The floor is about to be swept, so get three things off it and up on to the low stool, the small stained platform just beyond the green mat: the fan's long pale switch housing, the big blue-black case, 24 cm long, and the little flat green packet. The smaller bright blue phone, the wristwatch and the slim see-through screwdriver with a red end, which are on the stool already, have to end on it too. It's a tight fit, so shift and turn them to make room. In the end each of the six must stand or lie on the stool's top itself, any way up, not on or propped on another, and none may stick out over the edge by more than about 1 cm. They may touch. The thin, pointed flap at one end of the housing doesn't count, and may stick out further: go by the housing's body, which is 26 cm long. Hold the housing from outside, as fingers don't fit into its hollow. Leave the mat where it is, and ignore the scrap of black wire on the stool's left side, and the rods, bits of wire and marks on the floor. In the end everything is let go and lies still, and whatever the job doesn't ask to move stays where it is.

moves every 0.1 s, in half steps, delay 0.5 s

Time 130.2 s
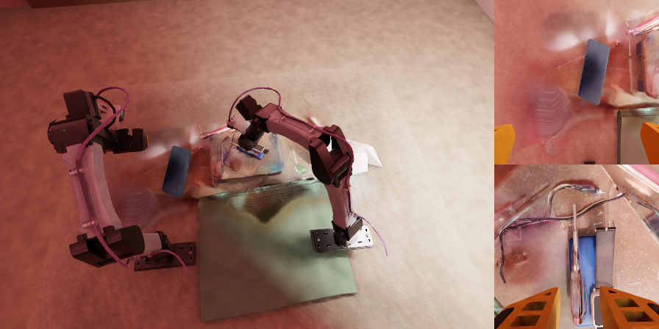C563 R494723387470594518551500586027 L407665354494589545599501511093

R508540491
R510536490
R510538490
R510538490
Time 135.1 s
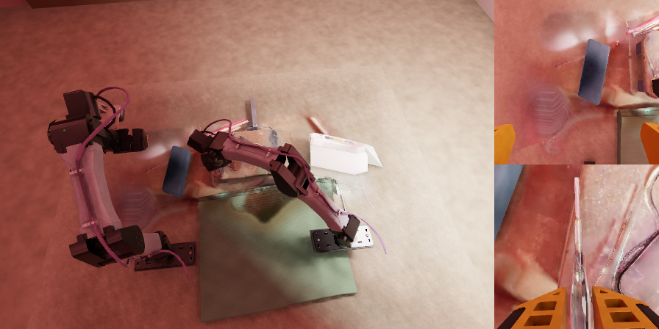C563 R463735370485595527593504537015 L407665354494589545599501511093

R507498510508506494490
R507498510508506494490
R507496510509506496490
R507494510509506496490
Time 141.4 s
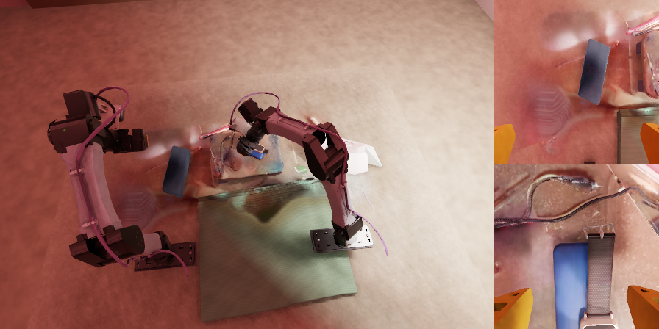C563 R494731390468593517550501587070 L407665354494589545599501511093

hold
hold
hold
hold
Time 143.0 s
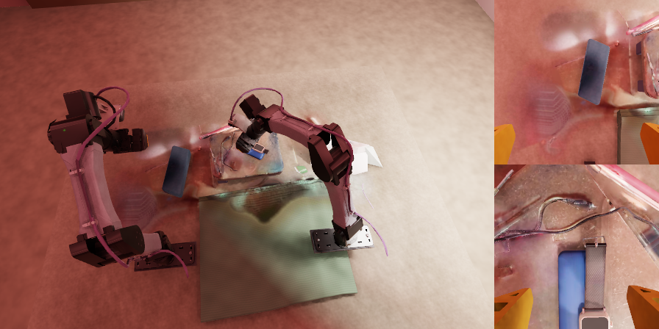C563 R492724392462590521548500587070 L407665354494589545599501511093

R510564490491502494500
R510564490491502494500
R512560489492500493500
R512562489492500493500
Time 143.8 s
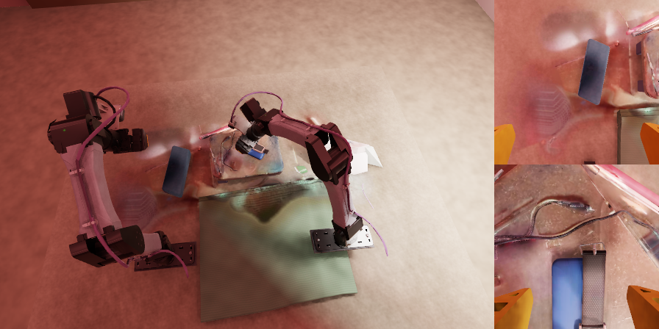C563 R492729393461589523549499587070 L407665354494589545599501511093

R512548486490500493500
R512546486491500494500
R510546487491500494500
R510542487492500493500
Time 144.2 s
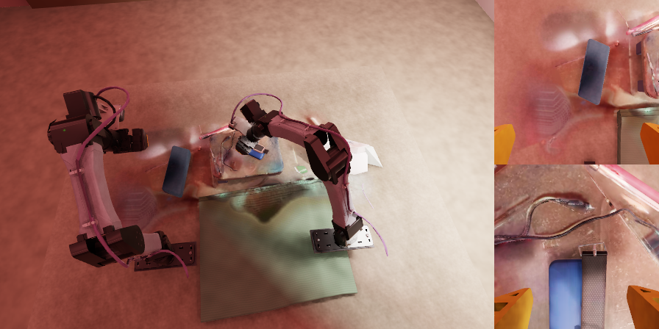C563 R492731393460589523549499587070 L407665354494589545599501511093

R507528490494500495500
R504510495
hold
hold
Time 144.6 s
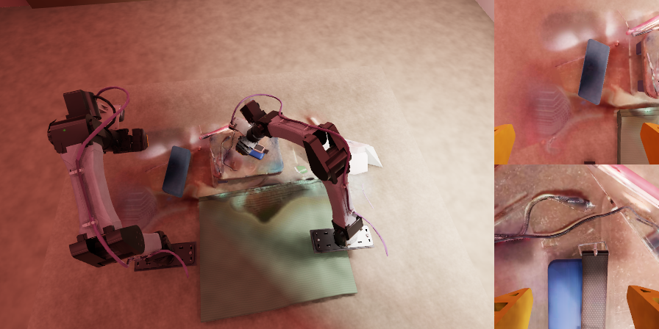C563 R493733393461590522549500587070 L407665354494589545599501511093

hold
hold
hold
hold
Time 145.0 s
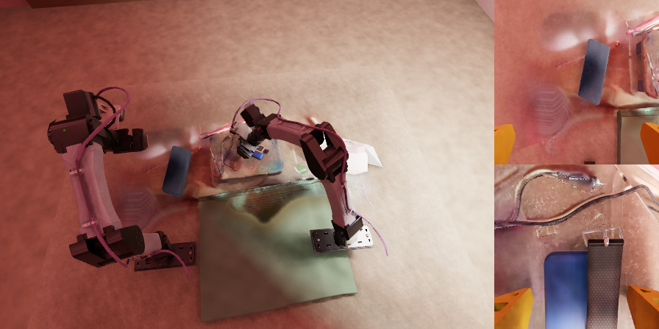C563 R494737392464591519549501587070 L407665354494589545599501511093

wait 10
R498496501501500502465
R498496501501500502465
R498496501501500502481
R498496501501500502483
R498496501501500502483
R497498500501500502483
R494484499
R489472498
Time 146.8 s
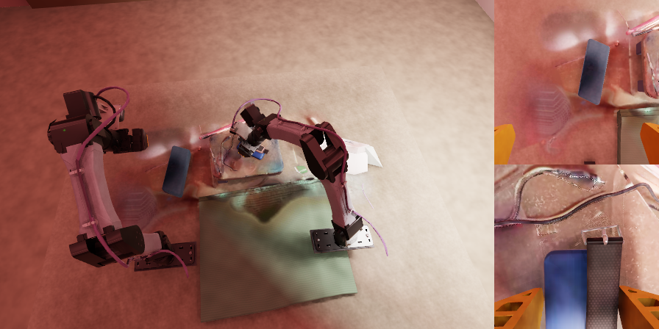C563 R494737391464591519549501587053 L407665354494589545599501511093

R468464491501486502490
R450458487501472502490
R433458488502458503490
R422472484504448502490
R428500474499442498490
R440518468496440495490
R459518473496454495490
R465510477498460497490
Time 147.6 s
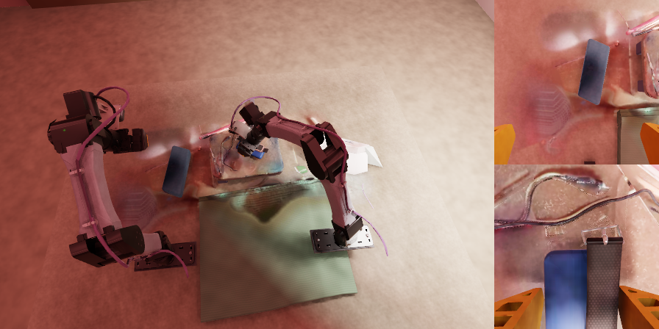C563 R490732391461591517542501591053 L407665354494589545599501511093

R463504481499464498490
R458502484500466500490
R461508482497472500490
R469512479496476498490
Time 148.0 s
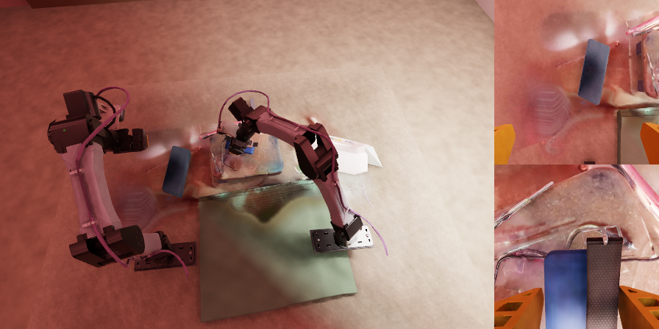C563 R481731389458591508518500598053 L407665354494589545599501511093

R471514479496480498490
R477512483497482500490
R476514485497486500490
R476516488498488501490
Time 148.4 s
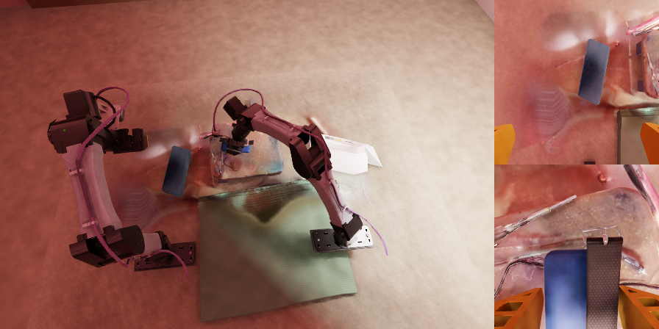C563 R476731388458591502505500600053 L407665354494589545599501511093

R479516489498492501490
R483512490498492501490
R484510492498494501490
R485510494498494501490
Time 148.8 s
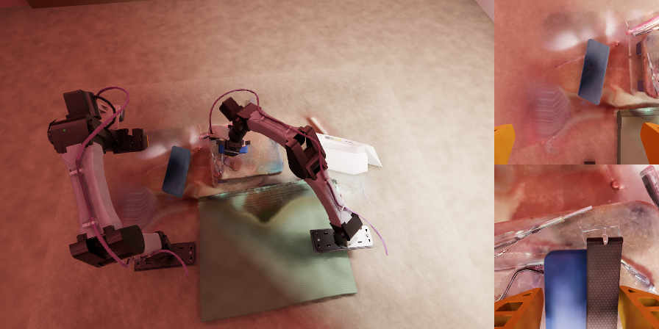C563 R474732386459591499498500600053 L407665354494589545599501511093

R485510494
R485510494
R487508492
R491504494
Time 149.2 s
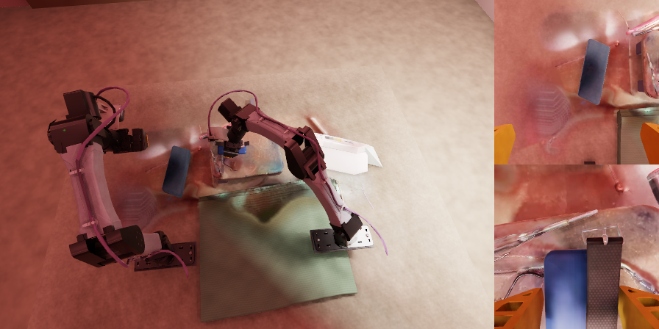C563 R474732386459591498497501600053 L407665354494589545599501511093

R496498498
R498496501
hold
hold
hold
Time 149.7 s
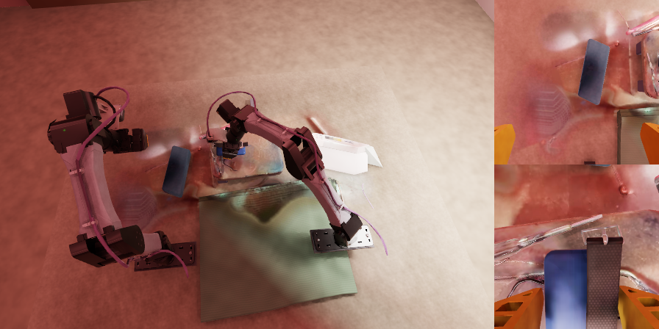C563 R472734385458591497495501600053 L407665354494589545599501511093

hold
hold
hold
R501506502
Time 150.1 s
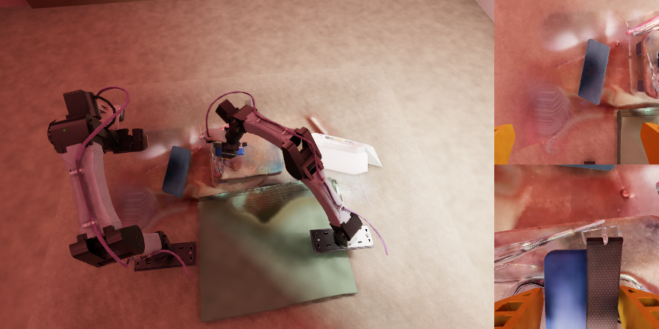C563 R471734385458591496494501600053 L407665354494589545599501511093

R500512500
R500516500
R500520500
R500524500
R500528500
R502528499
R502526496
R502524496
R503522498
R502522496
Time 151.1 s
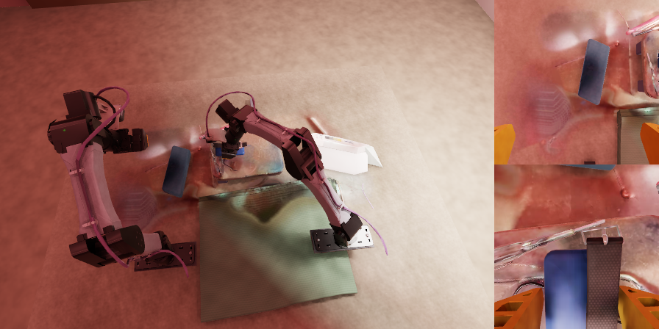C563 R471734385458591497494501600053 L407665354494589545599501511093

R502522496
R502516499
R498508501
hold
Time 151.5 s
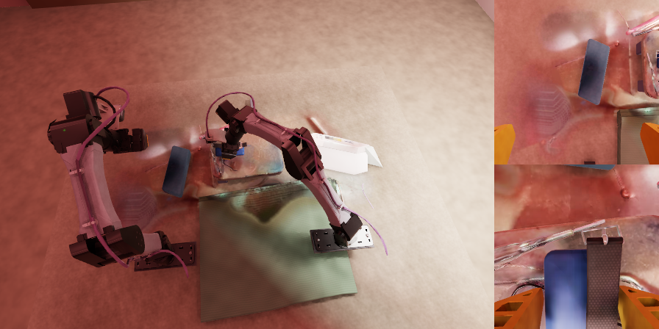C563 R471734385458591497494501600053 L407665354494589545599501511093

hold
hold
hold
hold
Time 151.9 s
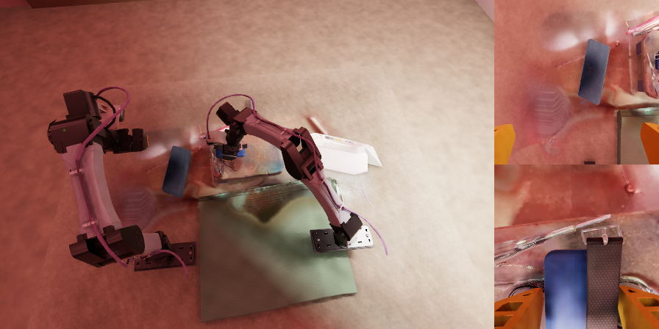C563 R472737385458591496494501600053 L407665354494589545599501511093

hold
hold
R502502499499500498518
R502502499499500498518
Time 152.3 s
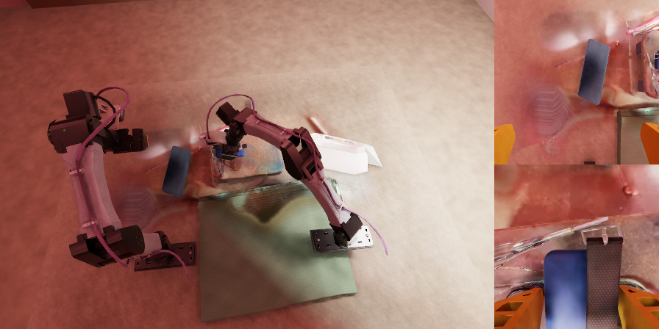C563 R471737385458591497494501600053 L407665354494589545599501511093

R502500499499500498515
hold
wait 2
R502482499
R502460499
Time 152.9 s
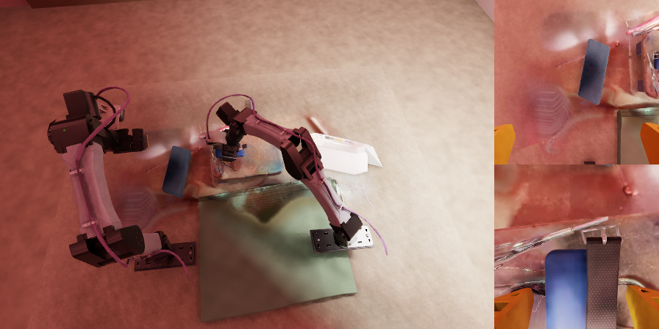C563 R471737385458591497494501600070 L407665354494589545599501511093

R501434502
R502416503
R514418505
R528428504500500497500
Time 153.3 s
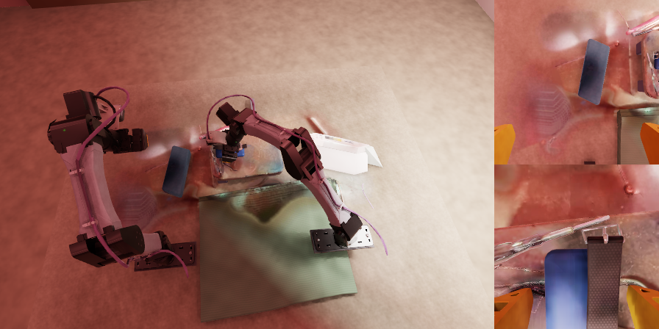C563 R471738385458591496494501600070 L407665354494589545599501511093

R545450506500502493480
R550454510500502493480
R543454517505502496489
R543452523507502500500
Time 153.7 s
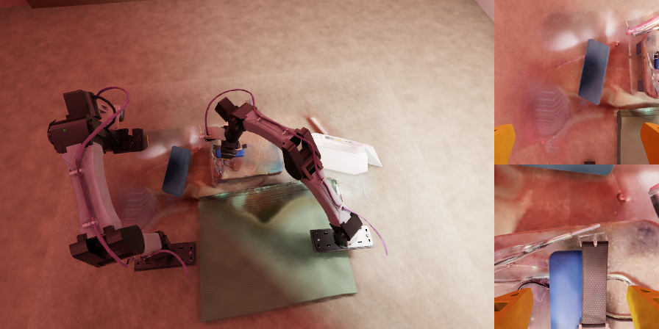C563 R470728386457590497494500600070 L407665354494589545599501511093

R540450523510500500500
R536450518510500500500
R536450515510500500500
R535450513510500500500
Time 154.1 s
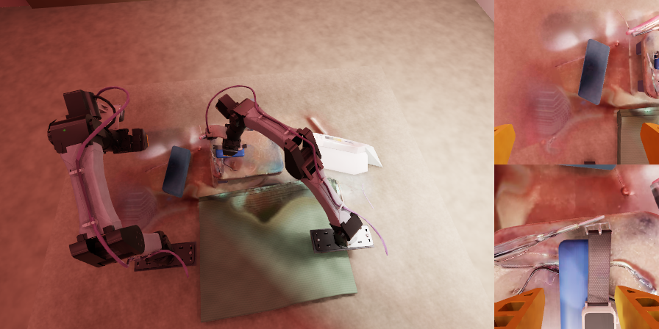C563 R475728385462592493495505600051 L407665354494589545599501511093

R535450513510500500500
R536450515510502500500
R538450517510502500500
R532450516510502500500
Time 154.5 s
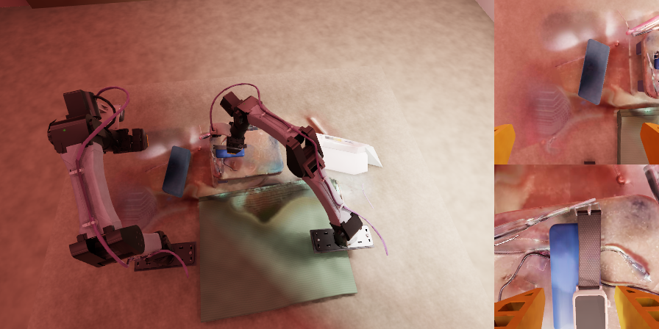C563 R478728387462592494495505600051 L407665354494589545599501511093

R525450513510500500500
R522452509510500500500
R519452508510500500500
R517452510510500500500
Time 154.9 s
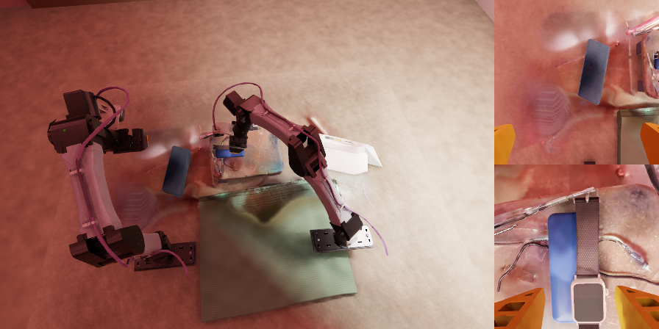C563 R481728387463593493495505600051 L407665354494589545599501511093

R517452510511500502500
R516456508510500503500
R513466508507502502500
R505484506
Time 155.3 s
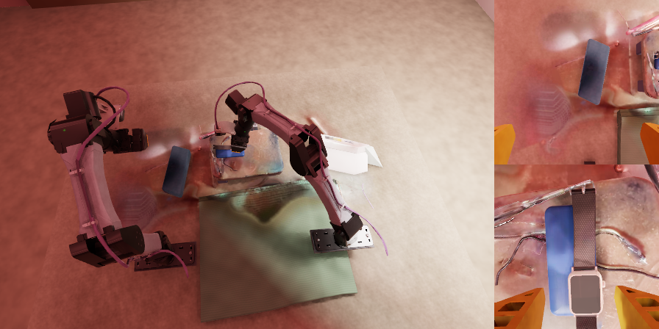C563 R482728388463593493496505600051 L407665354494589545599501511093

R501506502
R499516498
R498516497
R498514497
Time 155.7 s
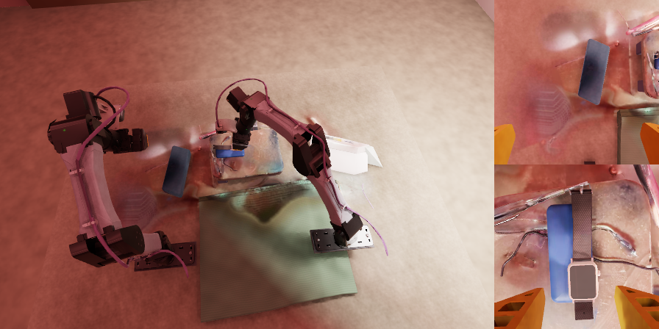C563 R484721389462592498496501600051 L407665354494589545599501511093

R498514497
R498514497
R498514497
R499514498
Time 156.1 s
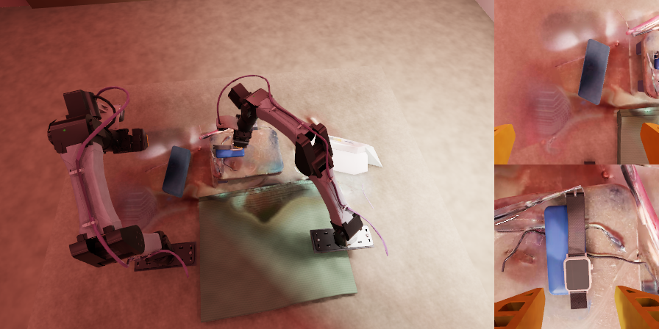C563 R484720390462592499496500600051 L407665354494589545599501511093

R499514498
R499512498
R499512498
R500510500
R500506500
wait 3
R502512499
R503528500
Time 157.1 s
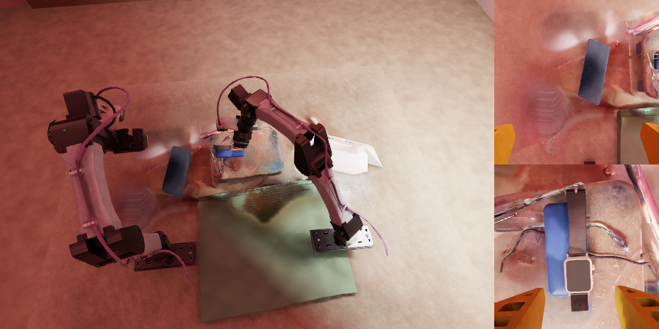C563 R484722389463593498496501600051 L407665354494589545599501511093

R503534500
R496526508505500504500
R490508513509500506500
R489502516510500507500
R489500516510500507500
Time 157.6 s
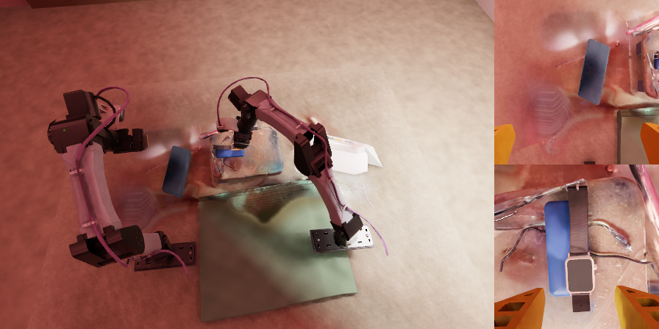C563 R486725388465593495496504600051 L407665354494589545599501511093

R492498513509500506500
R491496514509500506500
R492498513508500504500
R494496512506500505500
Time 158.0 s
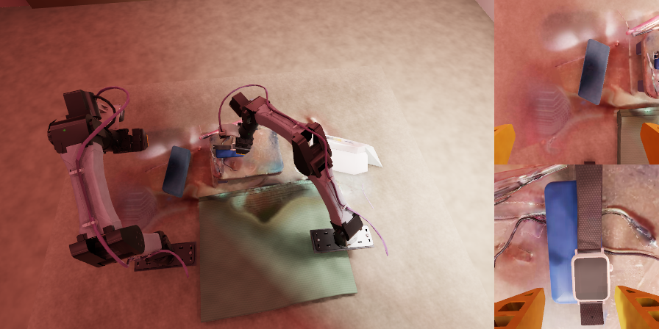C563 R486731387465594494496505600051 L407665354494589545599501511093

R493498510506500505500
R494504509506500505500
R494500509506500505500
R493492510506500505500
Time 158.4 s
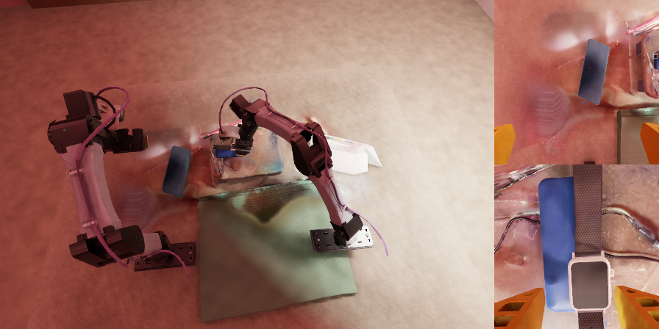C563 R486733388465594495496504600051 L407665354494589545599501511093

R493490510506500505500
R493490510506500505500
R493490510506500505500
R493490510506500505500
